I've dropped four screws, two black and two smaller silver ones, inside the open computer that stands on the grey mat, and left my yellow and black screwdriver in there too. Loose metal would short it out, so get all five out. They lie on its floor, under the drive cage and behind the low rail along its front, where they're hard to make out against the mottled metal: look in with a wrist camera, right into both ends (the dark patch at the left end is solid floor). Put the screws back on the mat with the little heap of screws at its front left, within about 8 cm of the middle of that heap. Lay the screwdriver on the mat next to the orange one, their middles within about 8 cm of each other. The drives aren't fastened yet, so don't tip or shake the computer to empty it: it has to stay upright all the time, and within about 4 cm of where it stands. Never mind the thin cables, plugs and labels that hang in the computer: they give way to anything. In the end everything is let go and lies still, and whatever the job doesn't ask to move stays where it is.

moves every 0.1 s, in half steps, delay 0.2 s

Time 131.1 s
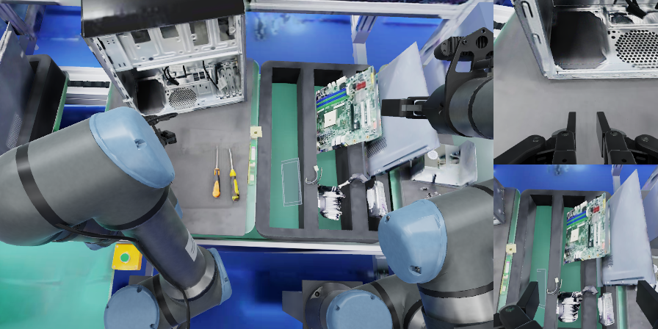C571 R570641324500587549600501500088 L432740361486570570598500520021

L583510620508500501500
L583508620
L583512620
L579510612
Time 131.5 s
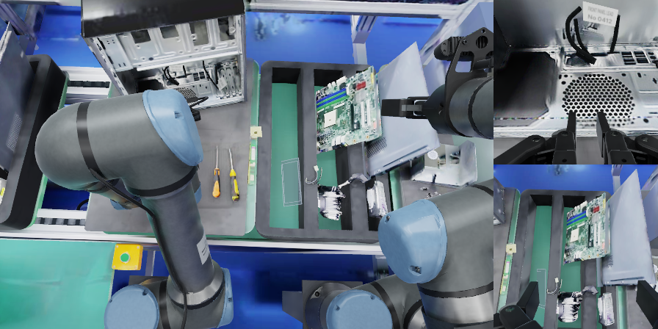C571 R570641324500587549600501500088 L449741386485563576598500520021

L572510607
L557508584
L548506567
L531504543
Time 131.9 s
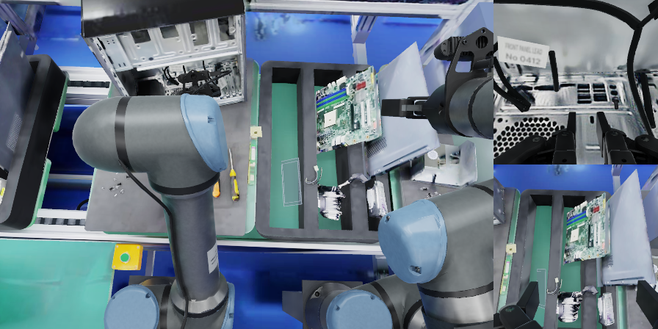C571 R570641324500587549600501500088 L460742403485563576598500520021

L524504532
L509504513
L507502505
hold
